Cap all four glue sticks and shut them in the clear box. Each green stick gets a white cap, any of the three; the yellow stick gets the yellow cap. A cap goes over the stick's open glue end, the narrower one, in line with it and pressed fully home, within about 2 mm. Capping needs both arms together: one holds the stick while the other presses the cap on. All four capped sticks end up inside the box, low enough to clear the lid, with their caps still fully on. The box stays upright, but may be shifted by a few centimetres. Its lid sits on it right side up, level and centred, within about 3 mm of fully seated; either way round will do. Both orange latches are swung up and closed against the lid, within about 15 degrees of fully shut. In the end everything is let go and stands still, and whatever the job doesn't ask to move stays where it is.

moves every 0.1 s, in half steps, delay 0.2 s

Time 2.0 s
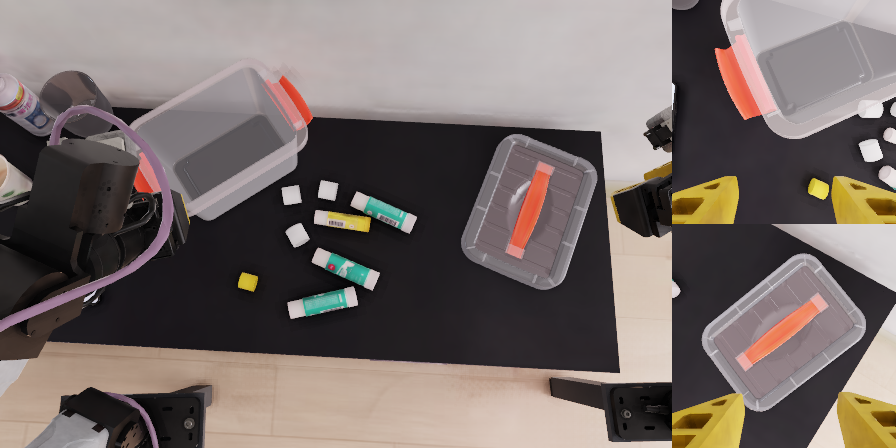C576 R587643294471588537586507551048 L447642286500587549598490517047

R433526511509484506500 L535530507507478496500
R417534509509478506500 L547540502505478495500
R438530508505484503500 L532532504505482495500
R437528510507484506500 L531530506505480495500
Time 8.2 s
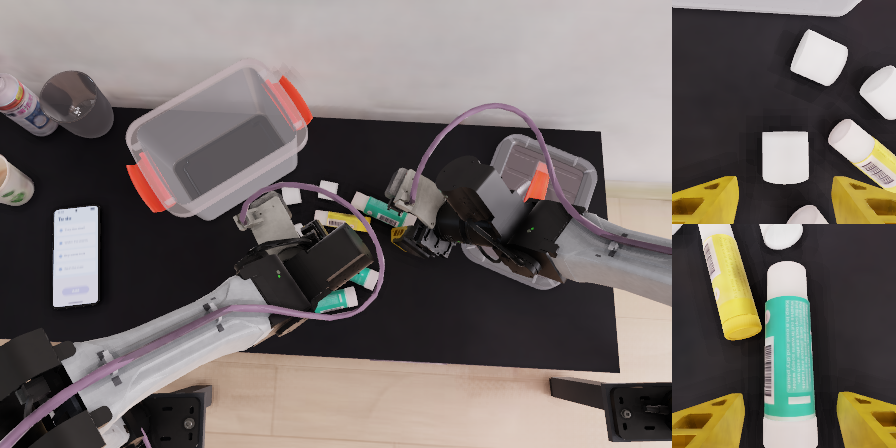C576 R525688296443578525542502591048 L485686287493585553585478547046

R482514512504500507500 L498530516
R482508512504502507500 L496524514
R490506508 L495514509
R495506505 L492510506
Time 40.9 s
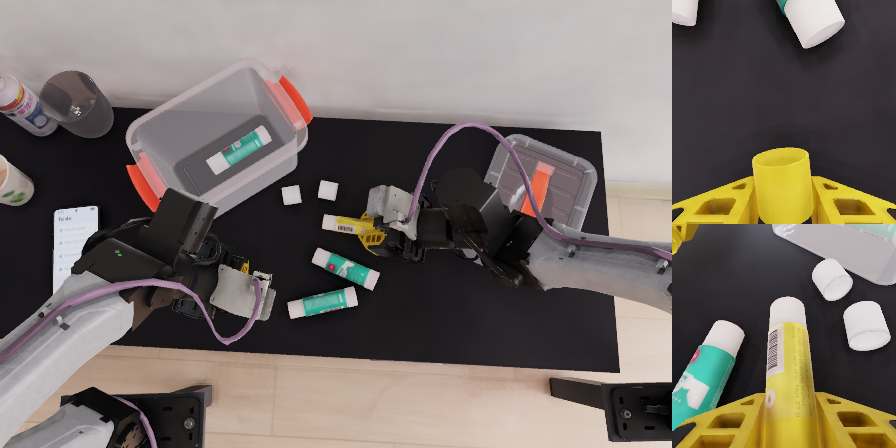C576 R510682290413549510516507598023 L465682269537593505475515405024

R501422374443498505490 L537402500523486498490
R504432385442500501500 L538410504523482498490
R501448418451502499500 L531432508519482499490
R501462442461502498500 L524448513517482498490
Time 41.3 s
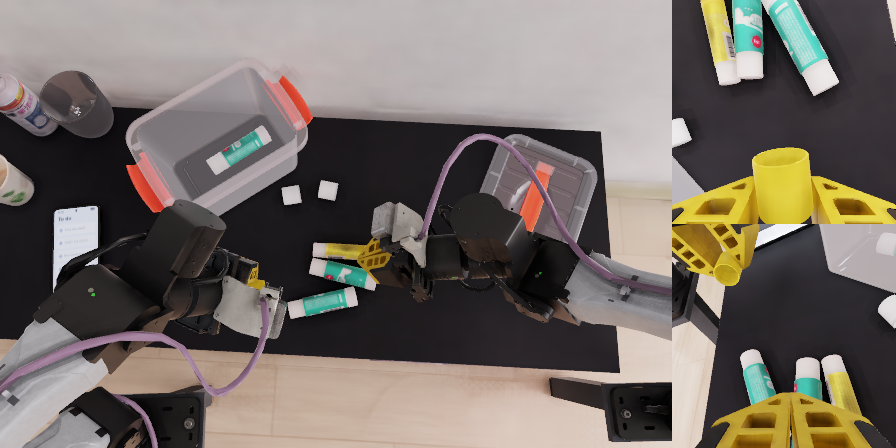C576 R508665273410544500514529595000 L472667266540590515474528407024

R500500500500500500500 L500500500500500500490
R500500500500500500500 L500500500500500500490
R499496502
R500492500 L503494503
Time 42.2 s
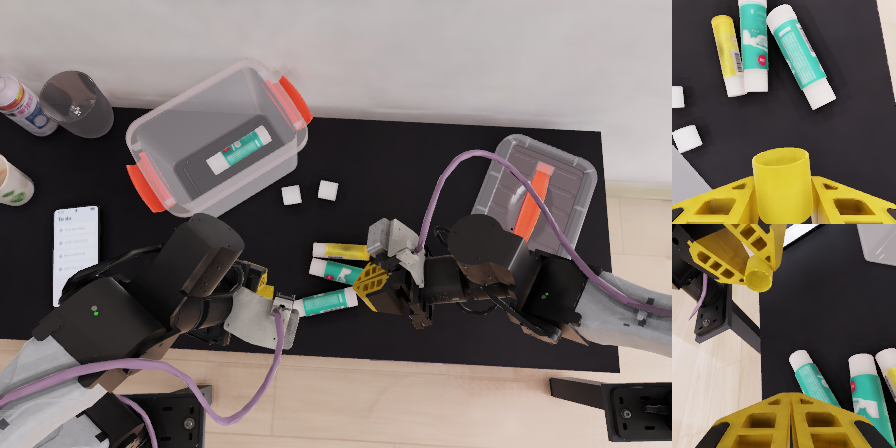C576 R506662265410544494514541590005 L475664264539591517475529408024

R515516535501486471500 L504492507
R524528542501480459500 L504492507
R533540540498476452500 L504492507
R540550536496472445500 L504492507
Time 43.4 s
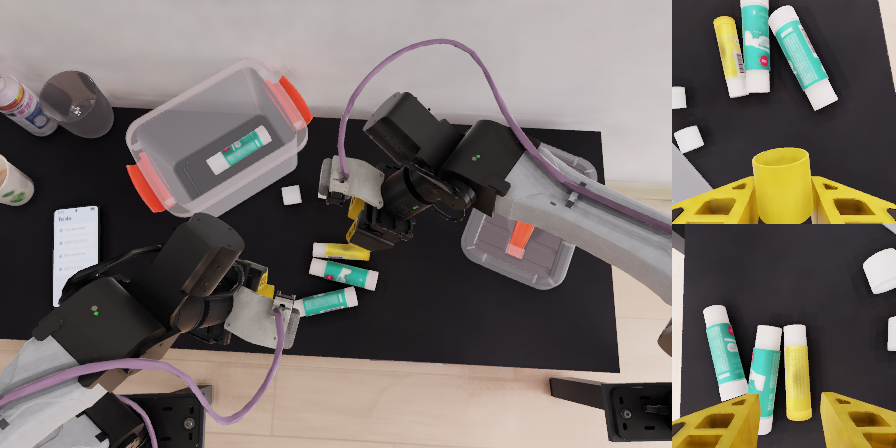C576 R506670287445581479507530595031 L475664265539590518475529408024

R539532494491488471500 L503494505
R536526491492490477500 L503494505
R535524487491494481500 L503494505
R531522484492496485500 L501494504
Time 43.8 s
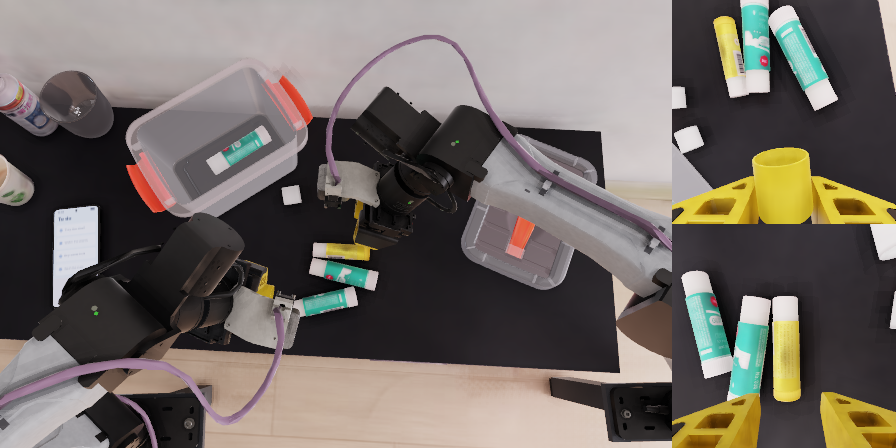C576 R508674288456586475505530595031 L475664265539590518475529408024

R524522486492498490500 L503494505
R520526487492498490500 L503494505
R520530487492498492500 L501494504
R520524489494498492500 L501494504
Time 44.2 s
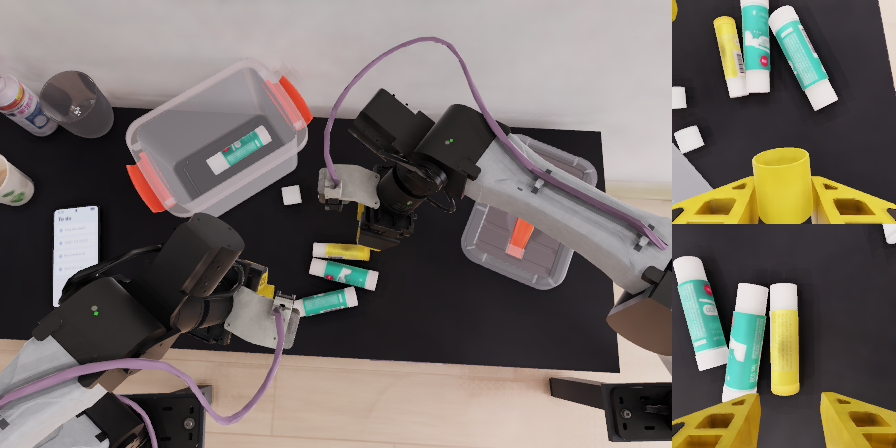C576 R510676288460588474505531595031 L475664265539590518475529408024

R522522489494500492500 L501494504
R519514491494500492500 L501494504
R519510491494500492500 L501494504
R519506491493500494500 L501494504
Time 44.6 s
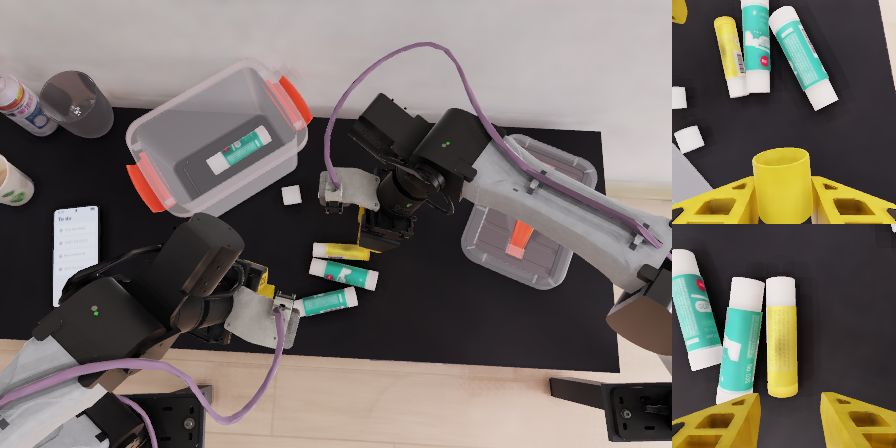C576 R510678287460588474505531595031 L475664265539590518475529408024

R519506493493500494500 L501494504
R519506491493500494500 L501494504
R519506491493498494500 L501496502
R519506491494498492500 L501496502
R520506489494498492500
R520506489494500492500
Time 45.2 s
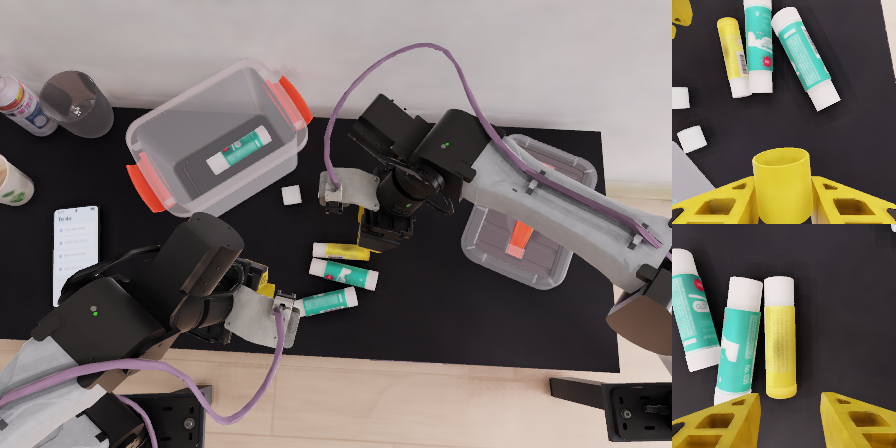C576 R510679287460588474505531595031 L475663265539590519475530408024

R519506491494500492500
R519506491493500494500
R519506491493500494500
R519506491493500494500
R520506489492500492500
R522506489492500492500
R520504489493498494500
R517504490493498494500
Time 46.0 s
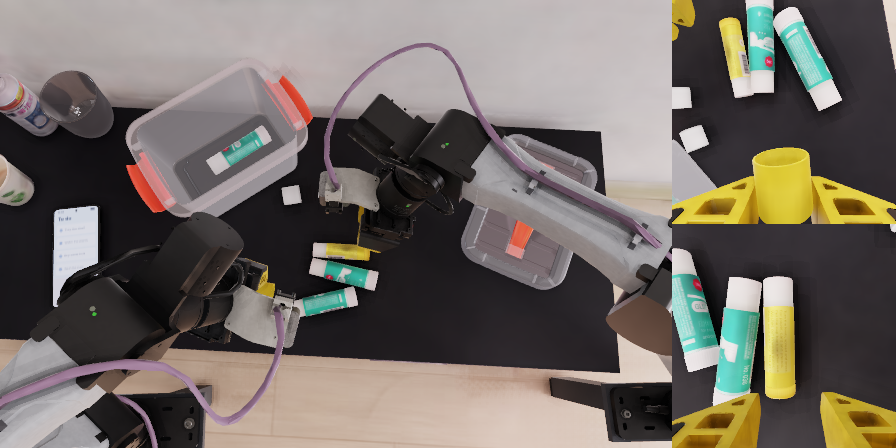C576 R510679288460588474505531595031 L475663265540590519475530408024

R516504488493498494500
R516504488493498494500
R515504490493498494500
R515504490493498494500
R515504490493498494500
R513504489493498494500
R513504491495500495500
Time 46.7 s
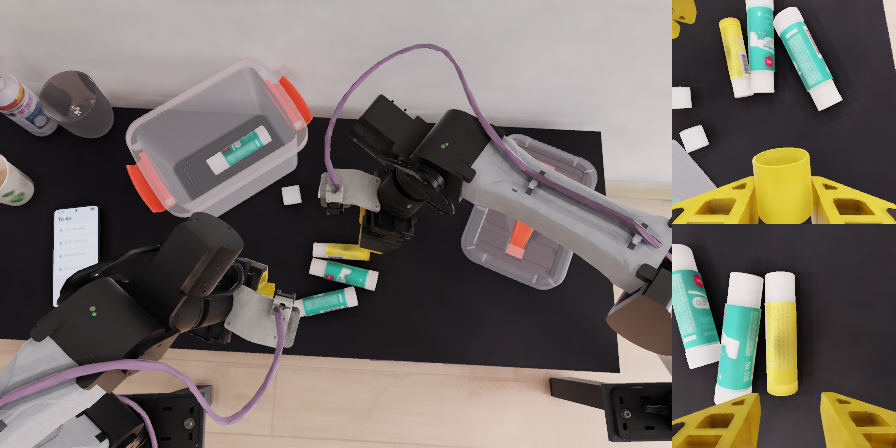C576 R511679287461588473505531595031 L475663265540590519475530408023

R510502492495500497500
R510502494
R510502494
R507508488495500497500
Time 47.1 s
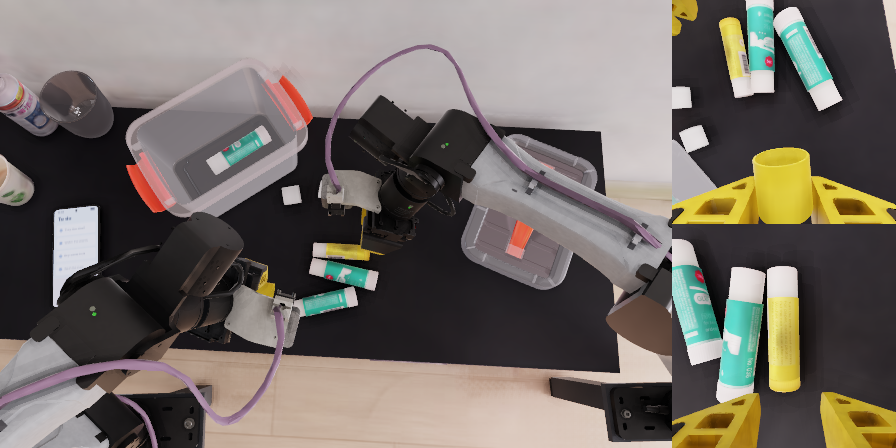C576 R511679287462588473505532595031 L475663265540590519475530408023

R507512483495500497500
R508528477493500496500
R507536475491500495500
R501536473490500497500
R494530476494500500500
R492530475494500500500
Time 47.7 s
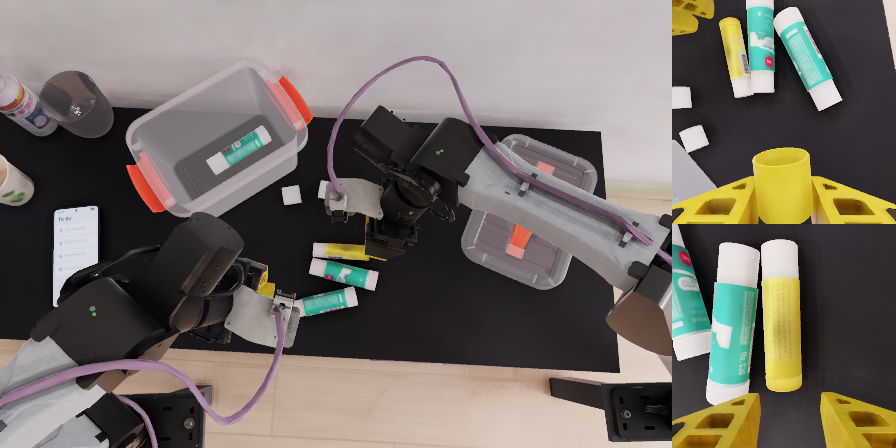C576 R513684285465589470506534594031 L475663265540590519475530408023

R496522478492502500500
R494516482494502500500
R496518484494502500500
R498522483492502500500
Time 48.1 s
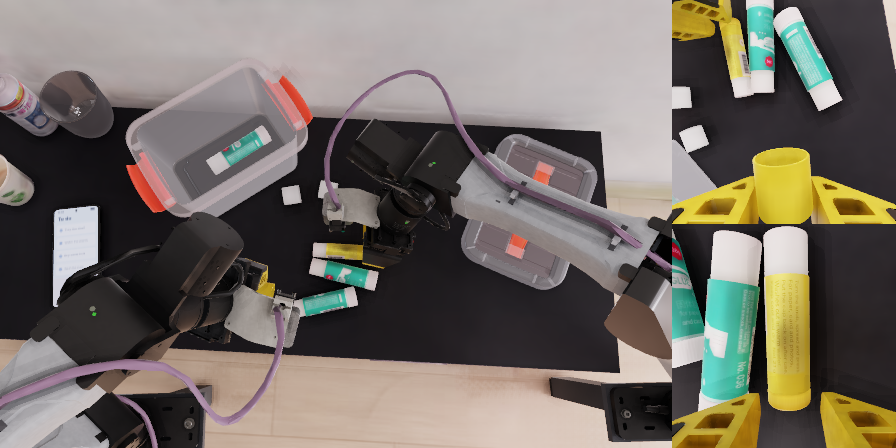C576 R512688283465589470506534594031 L475663265540590519475530408023

R499522481492502498500
R499522481492502498500
R499526479492500498500
R501524480492500498500
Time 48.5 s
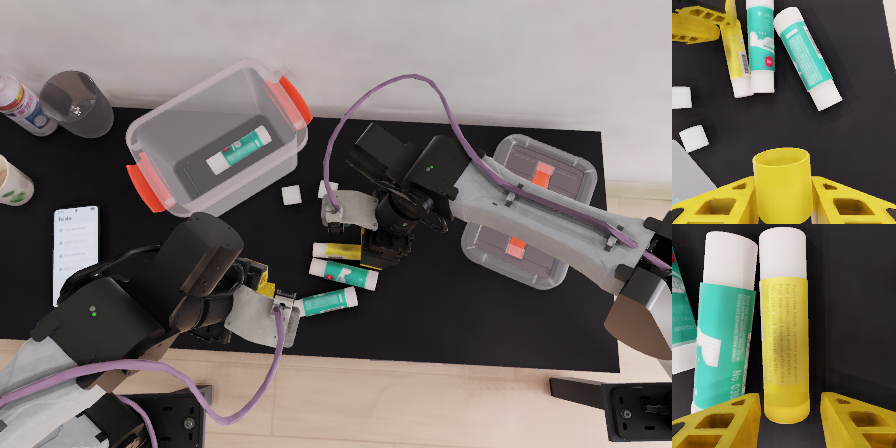C576 R512690283464589471506534594031 L475663265540590519475530408023

R503520482492500498500
R502516484492502498500
R504512486492502498500
R504512486492502498500
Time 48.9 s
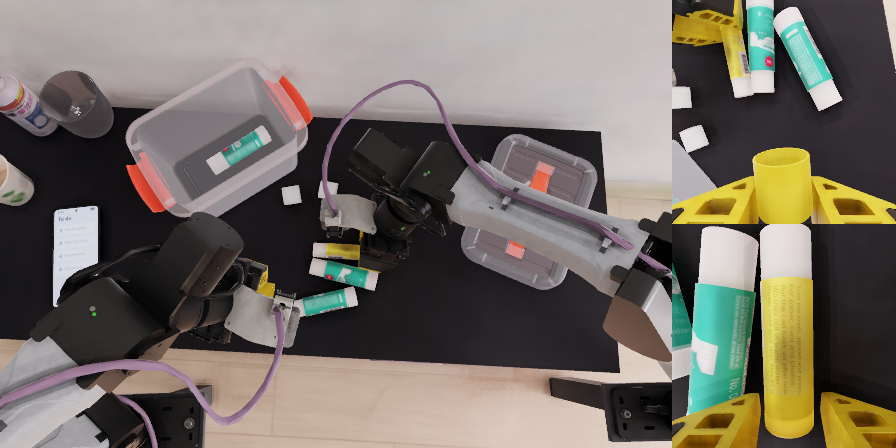C576 R511692282464589470505533594031 L475663265540590519475530408023

R504510485493502496500
R504510485493500496500
R504510485493500496500
R506510485493500496500
R506510485493502496500
R506510485493502496500
R506510485493500496500
R506510485493500496500
R506510485493500496500
R506510485493500496500
R506510485493502496500
R506510485493502496500
R506510485493500496500
R506510485493500496500
R506510485493500496500
R506510485493500496500
R506510485493500496500
R506510485493502496500
R506510485493502496500
R506510485493500496500
R506510485493500496500
R506510485493500496469
R506510487493500496469
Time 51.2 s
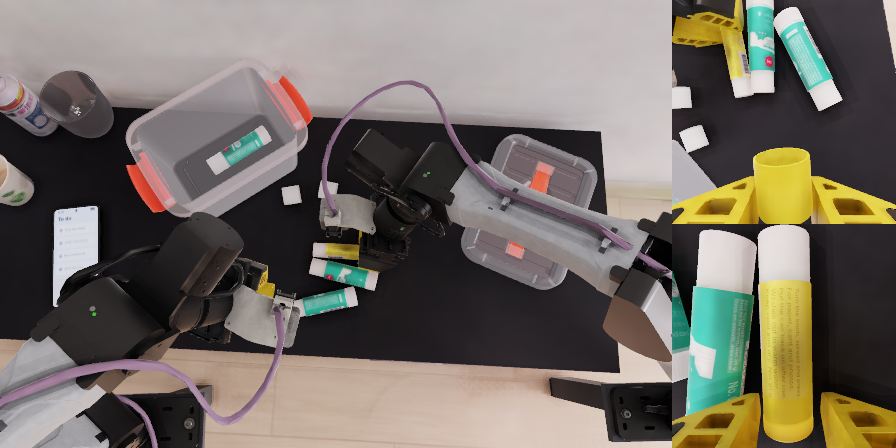C576 R511692282464588471506533594031 L475663265540590519475530408023

R506510487493500496478
R506510487493502496478
R506510487493502496478
R506510487493500496490
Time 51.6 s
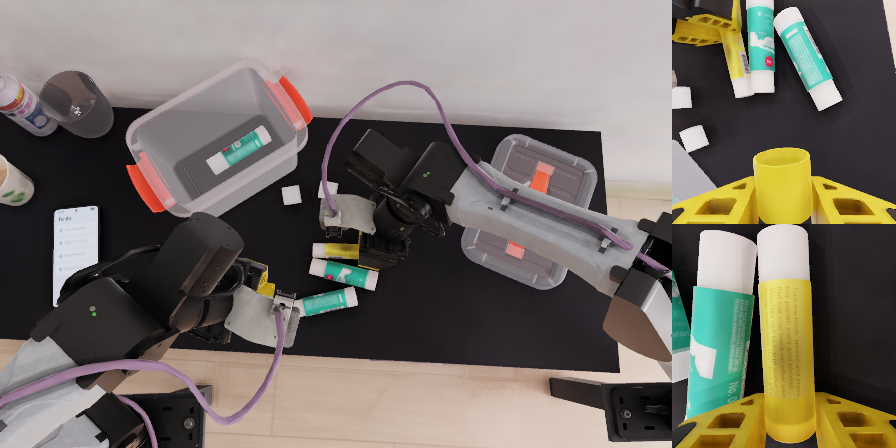C576 R511692282464588471506534594023 L475663265540590519475530408023

R512490493495500497490 L499504502502500499490
R518470501495500497490 L499506504506500500490
R522440496490502497490 L498510506511500499490
R522412487485504500490 L496518507515500500490
R515420490487504503490 L496524501510500503490
R511410466482508506490 L497526503510500503490
R507402444480510507490 L498524506512500501490
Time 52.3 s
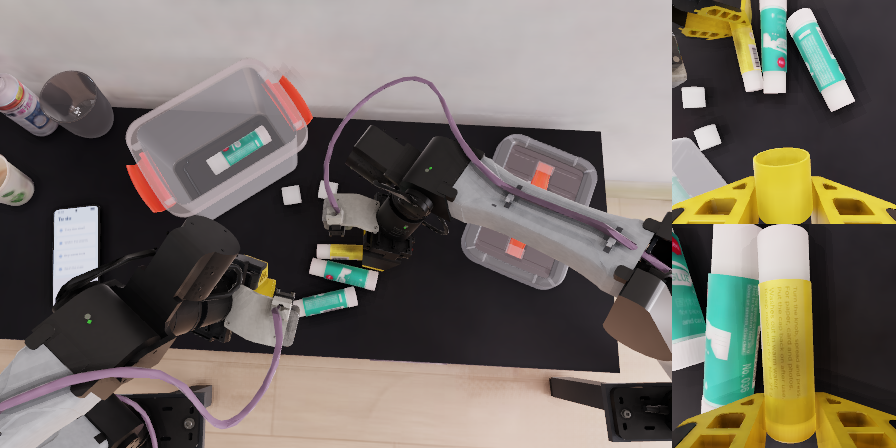C576 R513689281466589468507536593023 L476663266541588524476536410023

R507396429477512508490 L498526506514500502490
R504400416473512507490 L500524506516500502490
R499414413473512507490 L504520507516500500490
R498428417474512505490 L504520507515498500490
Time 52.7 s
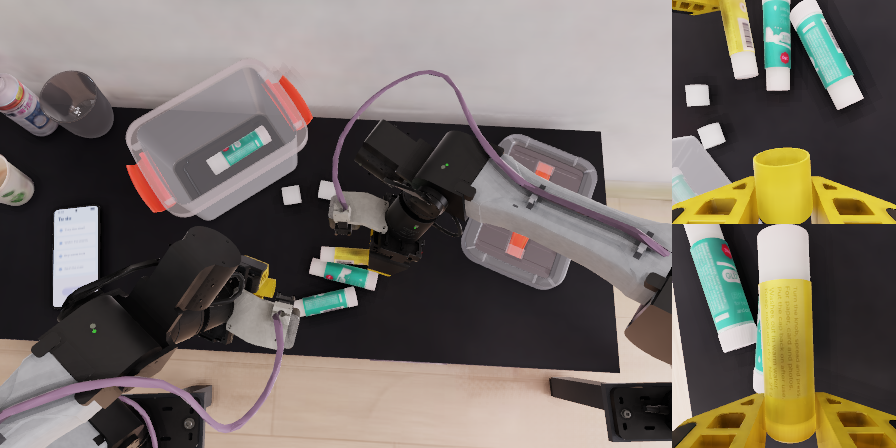C576 R514680276464586464511543590023 L476665267541586530476541412023

R499446442478510504490 L501516504510498501490
R491448456482508506490 L503514505508498500490
R487450465486508507490 L505516503506498502490
R485448465486508507490 L504518501
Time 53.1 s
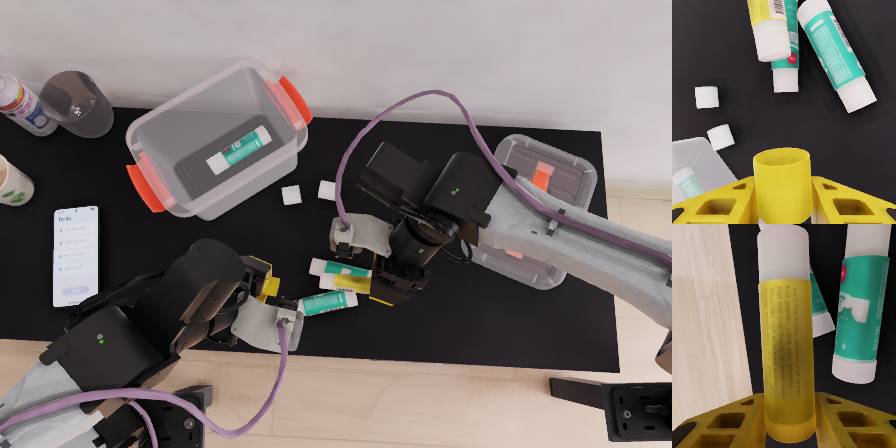C576 R514674266463582457515551585023 L477666268542584535476547415023

R483446462488506507490 L504520499504498501490
R486446467489504510490 L501522498
R485448477493504511490 L503524497
R481448487495502511490 L503520497
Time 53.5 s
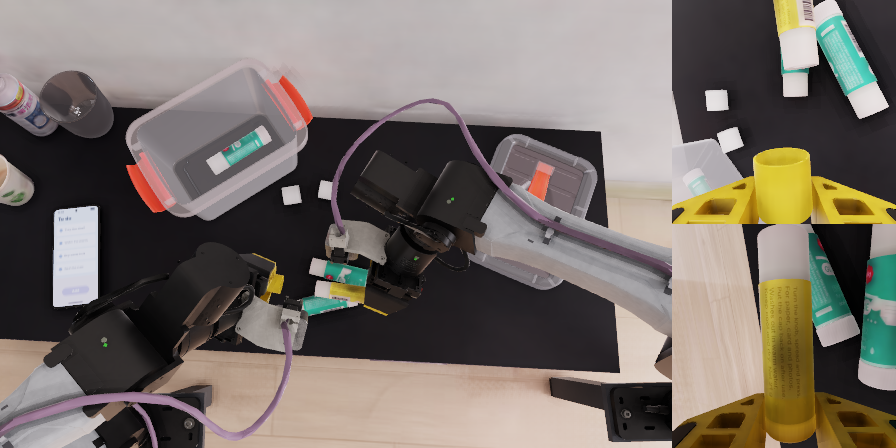C576 R512673262462580454518555581023 L478665269542582538477551417023

R478450490495502509490 L507518498
R474450489497502510490 L507520498
R481460487494500507490 L505520497
R492478485493500502490 L502516499
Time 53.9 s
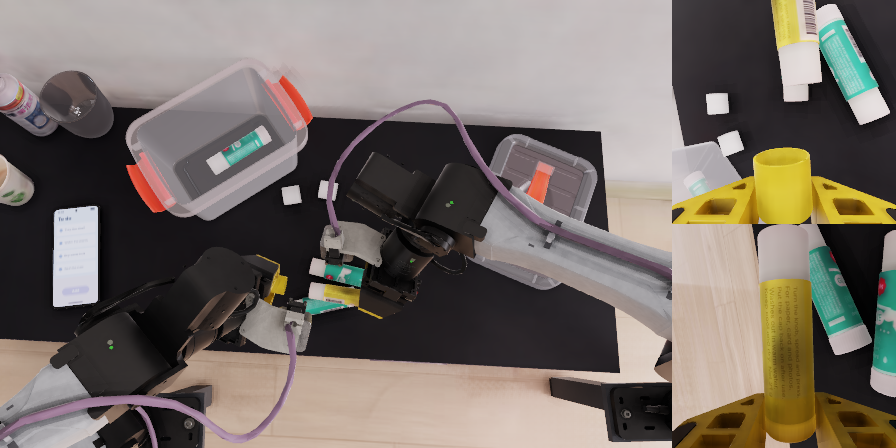C576 R510670262460579454518556581023 L479666268543582539477551417023

R497484487491500502490 L500514500
R499488487492500500490 L498514499
R501490488492500500490 L498514499
R501490488492500500490 L499514498
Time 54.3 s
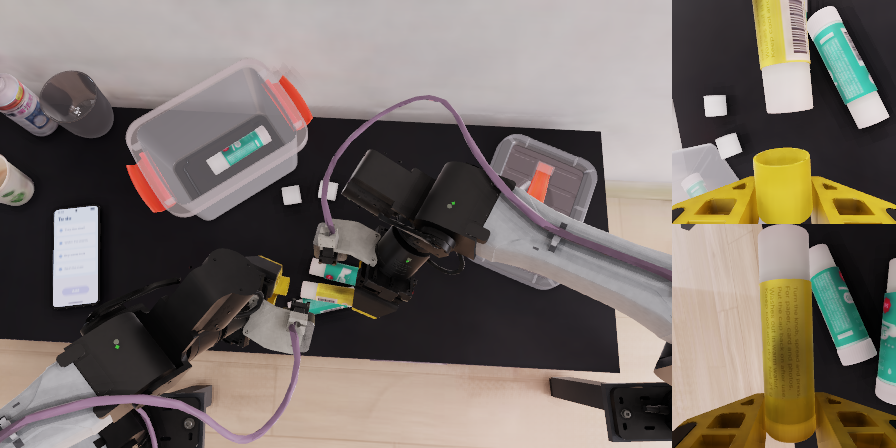C576 R508667261458579455516556582023 L480667268542582539477551417023

R499490489494500500490 L499514498
R499490489494500500490 L499514498
R499490489494500500490 L498514499
R499490489494500500490 L498514499
R499490489494500500490 L499514498
R499490489494500500490 L497514497
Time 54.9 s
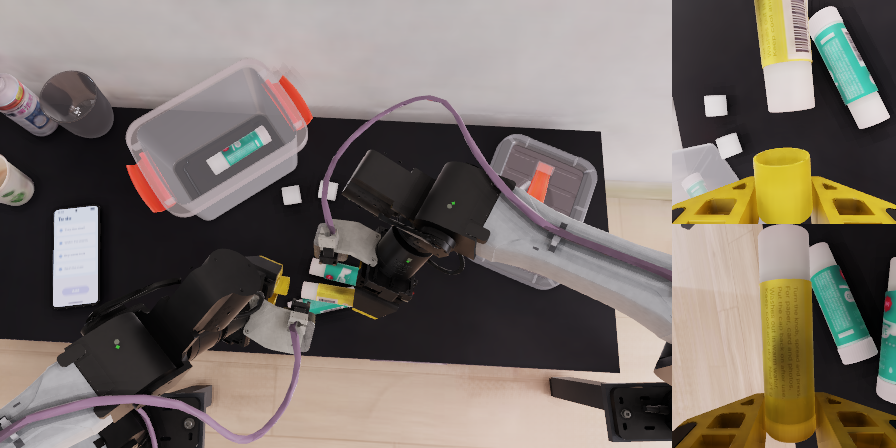C576 R508667261459579454517556581023 L480667268542582539477551417023

R498492491 L497514497
R499494496 L497514497
R501496498 L497514497
L497514497
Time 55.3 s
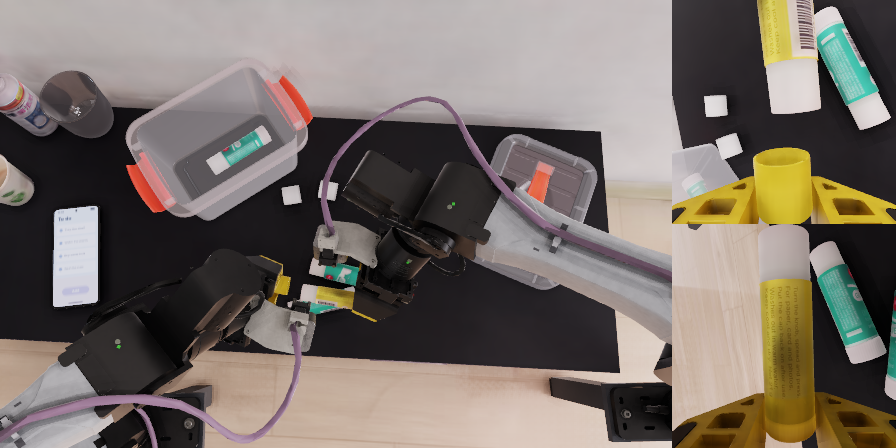C576 R508667260458578453517557580023 L480667268542582539477551417023

L497514497
L497510497
L498506499
hold
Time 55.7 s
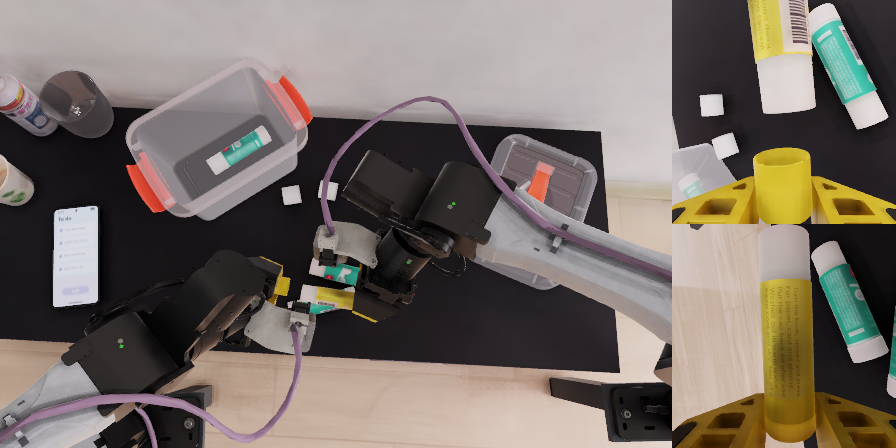C576 R508666260458578453517558580023 L480668268541582538477550417023

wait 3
R495498505499502502490 L500500500501504502490
R490496508501504504490 L503496503504506501490
R485494510500506506490 L505494505506508502490
R480494511502508509490 L507490506508508500490
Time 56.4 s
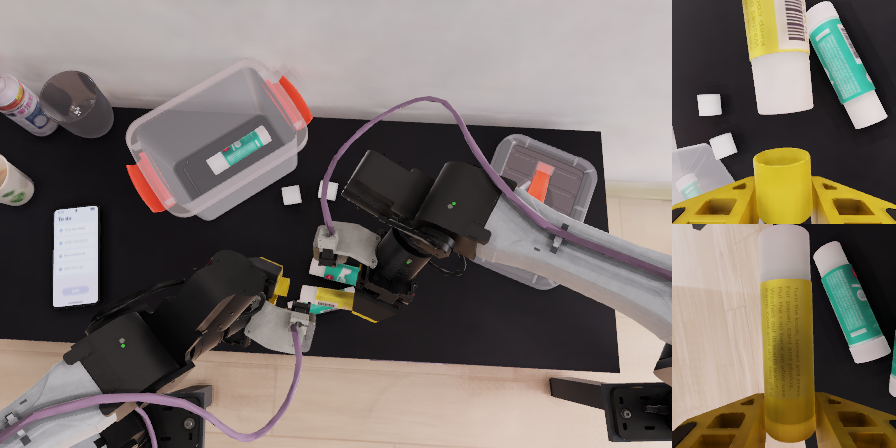C576 R508666260458577452517558580023 L480668268541583538477550417023

R478494513502508509490 L509490506508508500490
R480496513502508507490 L509490506509508498490
R485496510501508504490 L509490506506508500490
R487498509501506504490 L507492506506506500490
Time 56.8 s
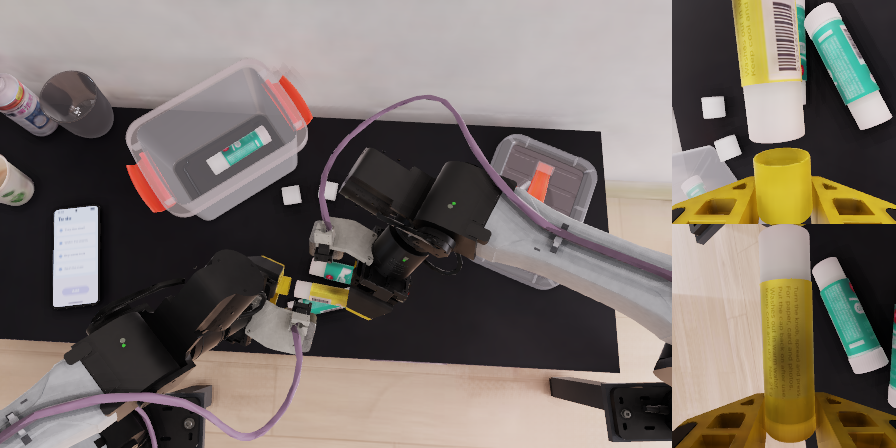C576 R506665261455576454518559579023 L480668269542582539475552418023

R489498510503504505490 L505492503506506500490
R487496511504504507490 L505492503506506500490
R487496511504502507490 L505492503504506499490
R484496512504502509490 L507492504504506499490
